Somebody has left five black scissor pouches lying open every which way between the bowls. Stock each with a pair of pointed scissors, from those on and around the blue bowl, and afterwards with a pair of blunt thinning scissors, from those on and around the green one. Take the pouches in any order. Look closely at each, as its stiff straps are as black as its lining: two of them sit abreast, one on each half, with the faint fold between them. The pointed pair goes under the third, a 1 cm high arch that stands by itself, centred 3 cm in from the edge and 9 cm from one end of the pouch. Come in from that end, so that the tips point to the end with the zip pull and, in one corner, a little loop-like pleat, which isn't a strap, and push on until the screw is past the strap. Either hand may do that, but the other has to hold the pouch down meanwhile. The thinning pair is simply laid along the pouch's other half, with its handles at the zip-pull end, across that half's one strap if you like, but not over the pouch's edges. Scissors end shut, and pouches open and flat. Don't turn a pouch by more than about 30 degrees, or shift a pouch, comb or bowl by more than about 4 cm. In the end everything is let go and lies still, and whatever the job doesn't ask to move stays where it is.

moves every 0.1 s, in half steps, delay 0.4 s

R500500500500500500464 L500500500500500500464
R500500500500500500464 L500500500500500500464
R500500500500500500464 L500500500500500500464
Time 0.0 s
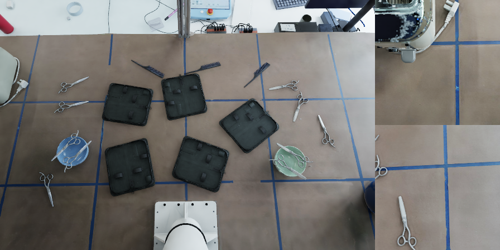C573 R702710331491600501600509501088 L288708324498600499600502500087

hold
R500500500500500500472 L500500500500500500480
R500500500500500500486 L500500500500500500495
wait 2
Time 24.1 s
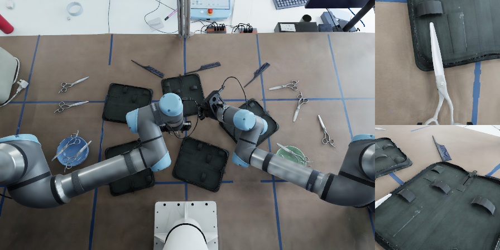C573 R514758356445569547566501575000 L489753321501600498600500507056

R504506498
R504506498
R504506498
R504506498
R504506498 L496502502494502500490
R504506498 L492504506490502498490
R504506498 L492508506486502498490
R504506498 L492510510484502496490
R504506498 L496512510486500496490
R504506498 L498512512488500496490
R504506498 L498510514492500498490
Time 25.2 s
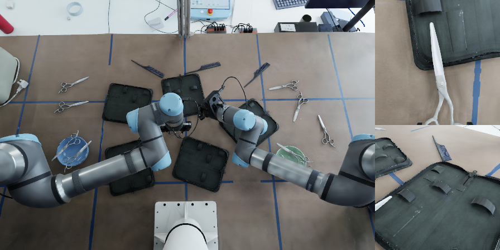C573 R514758356445569547566501575000 L489754320501600496600500506056

R504506498 L498508514494500498490
R504506498 L496506518
R504506498 L496504520
R504506498 L494502524
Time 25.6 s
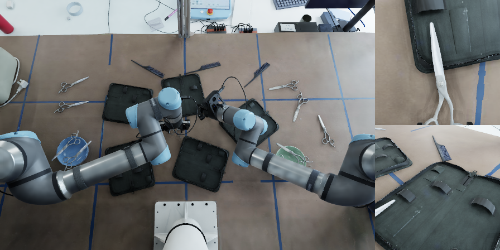C573 R514758356445569547566501575000 L488755321502600491600499505056

R504506498 L495502526502500500490
R504506498 L493502530
R504506498 L493504534
R504506498 L493504538504498500490
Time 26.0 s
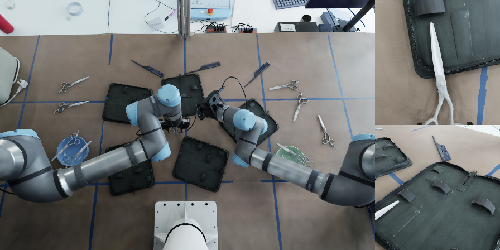C573 R514758356445569547566501575000 L488756323502599489600498505056

R504506498 L491504540
R504506498 L491504542
R504506498 L491504542504500502490
R504506498 L491504544
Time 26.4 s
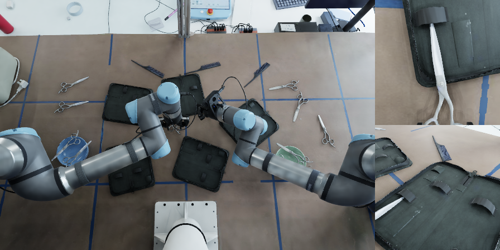C573 R514758356445569547566501575000 L487757326502599489600498505056

R504506498 L491502544
R504506498 L489502544
R504506498 L489502544504500500490
R504506498 L491504544
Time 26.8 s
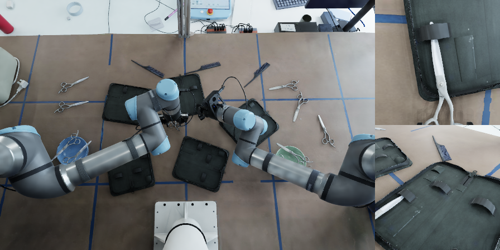C573 R514758356445569547566501575000 L486757331502600491600498506056

R504506498 L491504542
R504506498 L493502532
R504506498 L493502530
R504506498 L495502528
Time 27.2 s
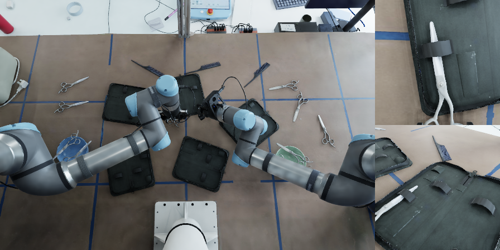C573 R514758356445569547566501575000 L485758336502600492600499505056

R504506498 L494500524
R504506498 L494500524
R504506498 L494500524
R504506498 L494498524
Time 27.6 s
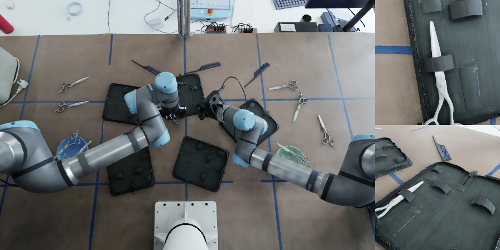C573 R514758356445569547566501575000 L484759340502600493600499505056

R504506498 L494498524
R504506498 L496498522
R504506498 L496498522
R504506498 L496498520
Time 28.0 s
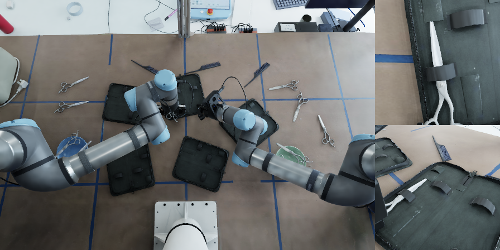C573 R514758356445569547566501575000 L484759342502600493600499505056

R504506498 L496498518
R504506498 L496498516
R504506498 L496498514
R504506498 L496498514
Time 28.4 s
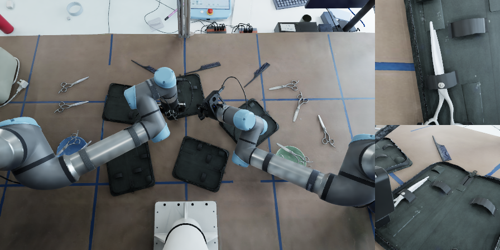C573 R514758356445569547566501575000 L483759344502600493600499505056

R504506498 L498498514502498500490
R504506498 L498498514
R504506498 L498498512
R504506498 L498498512
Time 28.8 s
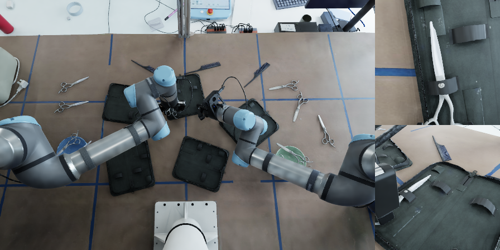C573 R514758356445569547566501575000 L483759346502600493600499505056

R504506498 L498498512
R504506498 L498498512
R504506498 L496498512
R504506498 L496498512
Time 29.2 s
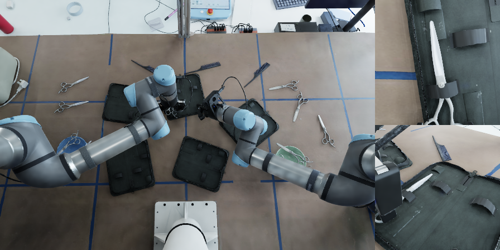C573 R514758356445569547566501575000 L483759347502600493600499505056

R504506498 L496498512
R504506498 L498498512
R504506498 L498498512
R504506498 L498498510
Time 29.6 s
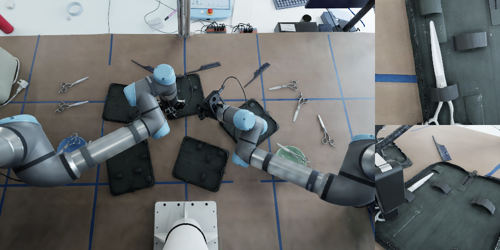C573 R514758356445569547566501575000 L482759348502600493600499506056

R504506498 L498498508
R504506498 L498498508
R504506498 L498498506
R504506498 L498498506
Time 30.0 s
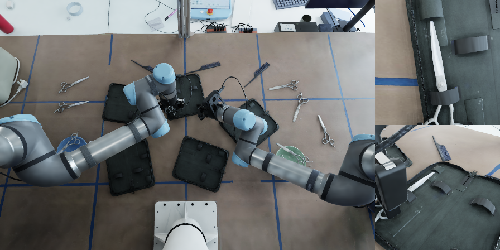C573 R514758356445569547566501575000 L482759349502600493600499506056

R504506498 L498498504
R504506496
R504506496
R504506496
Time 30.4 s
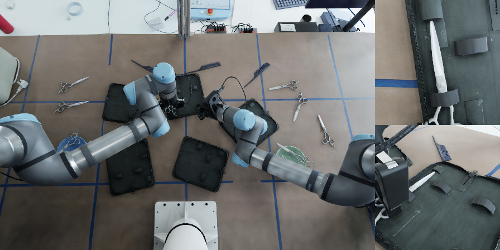C573 R514758356445569547566501575000 L482759349502600493600499506056

R504506498
R504506498
R504506498
R504506498
R504506498
R504506498 L500502500500500502514
R506506498 L500502500500500502511
R506506498 L500502500500500502511
R506506498 L502502500500500500511
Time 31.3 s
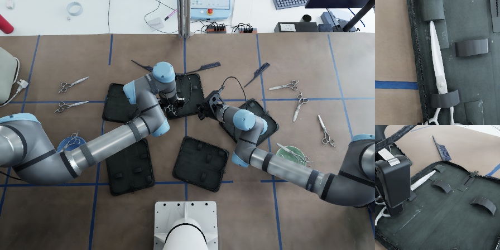C573 R514758356445569547566501575000 L482759350502600494600499506056

R506496498 L504496498
R506486498 L506490498
R506474498 L506478498500502498505
R504464498 L504468496500502498505
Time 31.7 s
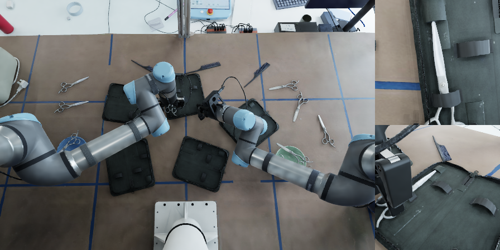C573 R514758356445569547566501575000 L481759350501600494600500506066

R502456502 L502460498500502500505
R502454502 L498456500
R504454502 L498454500
R504454502 L498454500
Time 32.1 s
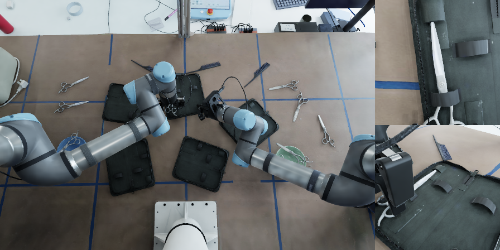C573 R515757356445570546566501575000 L482757350501600494600499506067

R504464502 L498460500
R504474502 L498466500
R504484502 L498474500
R502492502 L498478502
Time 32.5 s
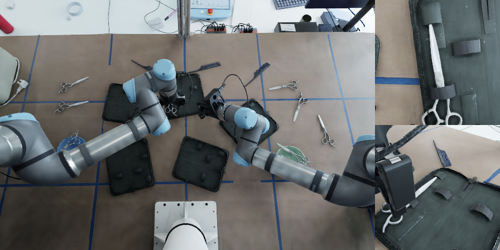C573 R514752356445570546566502575000 L482753350501600494600499505072

R502496502 L498482502
R502498502 L498484502
R502498502 L498488500
L498488500
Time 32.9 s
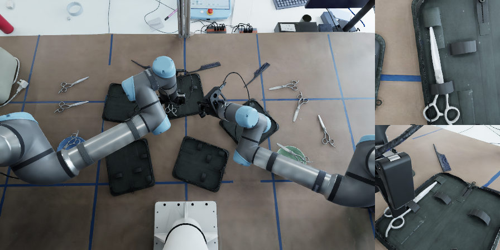C573 R515749355445570546566502575000 L482749350501600494600500505072

L498490500
L498490500
L498490500
L498490500
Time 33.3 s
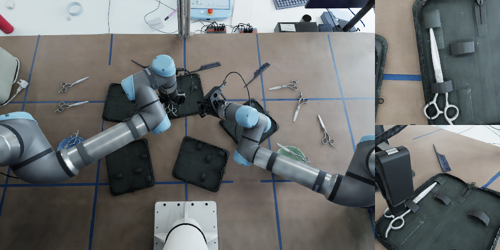C573 R515748356445570546566501575000 L482747350501600494600500505072

L498490500
L498490502
L498490502
L498490502
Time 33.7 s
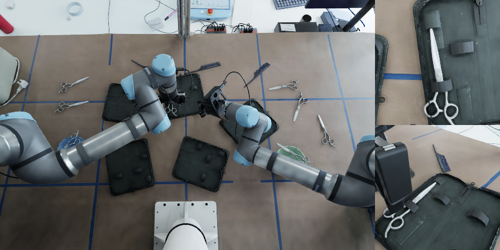C573 R515748356446570547566501575000 L482746350501600494600500505072

L498490500
L498490500
L498492500
L498494500
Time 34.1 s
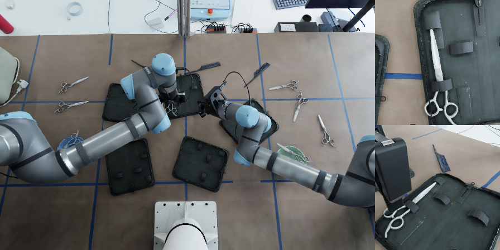C573 R515748356446570547566501575000 L482745350501600494600500505072

L498496500
hold
hold
hold
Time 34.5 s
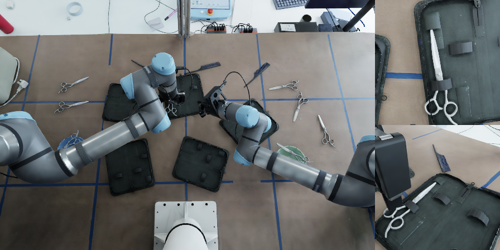C573 R515748356446570547566501575000 L482744350501600494600500505072

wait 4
L498500502
L486504508500504500500
L468506519502510500500
L445512531502516500500
L419516542502524502500
L395520554502530502500
L371522563502536504500
L349524571502542504500
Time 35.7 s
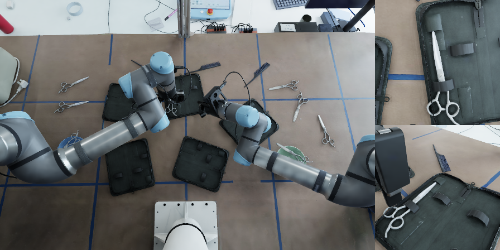C573 R515748356446570547566501575000 L480744351501600494600499503072

L329524575502548504500
L310524578500554504500
L294522578500558504500
L279520576500560504500
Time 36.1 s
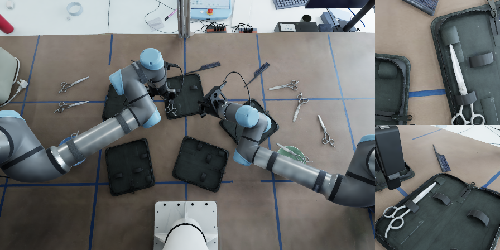C573 R515748356446570547566501575000 L467746358499600495599500490072

L267518571500562504500
L257516565498564504500
L251512559498566504500
L247508551496566504500
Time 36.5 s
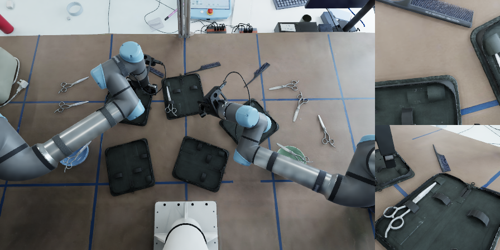C573 R515748356446570547566501575000 L444749367497600496595502468072

L247506541496566504500
L249502533496564504500
L254500523496562502500
L264498513496560502500
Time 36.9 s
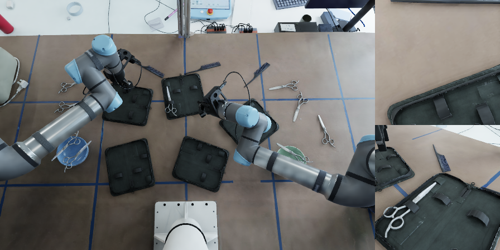C573 R515748356446570547566501575000 L415751375494600497583503444072

L276496505496558502500
L290494498496554500500
L306494492496550500500
L326494490496544500500
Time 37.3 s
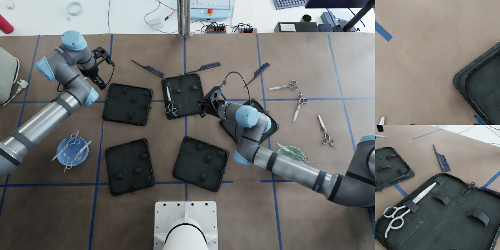C573 R515748356446570547566501575000 L385751379492600497565503424072

L348494487496538500500
L372496487496532500500
L398496486496526500500
L426498489498520500500
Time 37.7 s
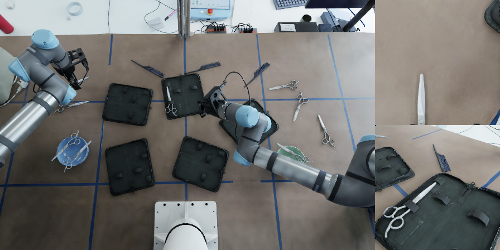C573 R515748356446570547566501575000 L363750379491600497548502412072

L454498493498512500500
L472500495498508500500
L486500498
L492500498
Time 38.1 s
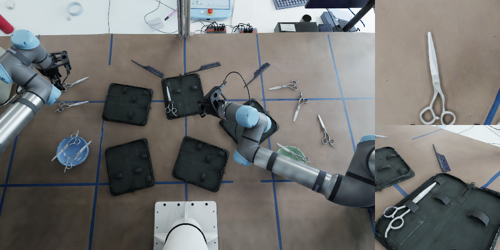C573 R515748356446570547566501575000 L346749377491600497534500406072

L496500498
hold
hold
hold
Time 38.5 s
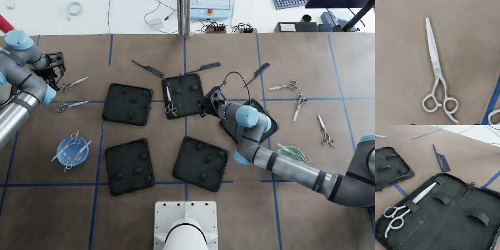C573 R515748356446570547566501575000 L343749377491600497531500405072

hold
R458494495500496500500
R364480485500486500500
R273462469500476498500
R291466470500478498500
R297460466500480498500
R361472475500486498500
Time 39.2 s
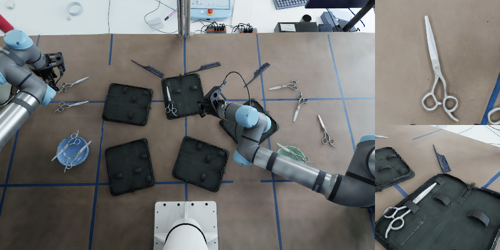C573 R512748356445570546565501576000 L343749377491599496531499405072

R414482482500492500500
R452490489
R476496494
R488500496
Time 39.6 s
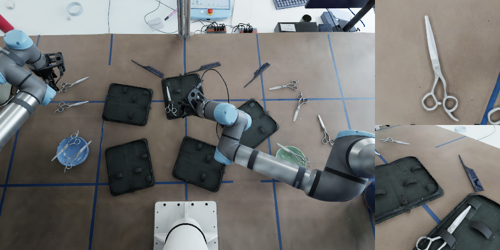C573 R487743352442570541558501581000 L342749377491599496531499405072

R494502498
hold
hold
hold
